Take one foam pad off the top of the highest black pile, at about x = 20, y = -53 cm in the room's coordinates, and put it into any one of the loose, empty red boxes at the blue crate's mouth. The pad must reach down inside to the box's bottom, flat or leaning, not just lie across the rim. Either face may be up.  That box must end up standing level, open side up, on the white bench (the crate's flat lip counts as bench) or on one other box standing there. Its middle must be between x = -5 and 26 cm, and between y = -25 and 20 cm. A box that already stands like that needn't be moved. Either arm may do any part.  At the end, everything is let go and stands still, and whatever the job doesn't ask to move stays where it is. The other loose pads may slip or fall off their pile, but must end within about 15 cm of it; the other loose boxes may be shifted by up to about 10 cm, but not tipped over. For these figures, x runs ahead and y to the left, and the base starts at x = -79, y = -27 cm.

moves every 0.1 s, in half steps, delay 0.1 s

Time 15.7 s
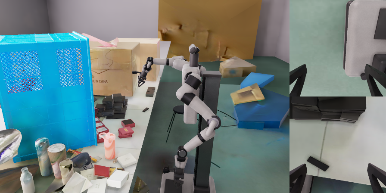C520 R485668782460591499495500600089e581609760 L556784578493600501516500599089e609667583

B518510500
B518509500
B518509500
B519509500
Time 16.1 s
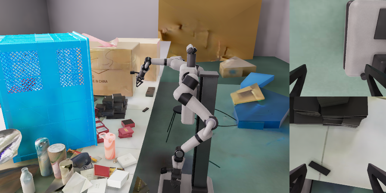C520 R480668780460591499495500600089e576609759 L552784577493600501516500599089e604667582

B519509500
B519510501
B519510500
B519510500
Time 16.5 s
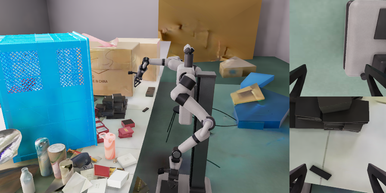C520 R475668779460591498495500600089e571609757 L547784575493600501516500599089e599667580

B519510500
B519509500
B518509500
B518509500
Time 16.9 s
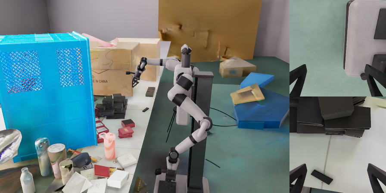C520 R471668777460591498495500600089e566609756 L542784574493600501516500599089e594667579

B518509501
B518510501
B519510500
B519510500
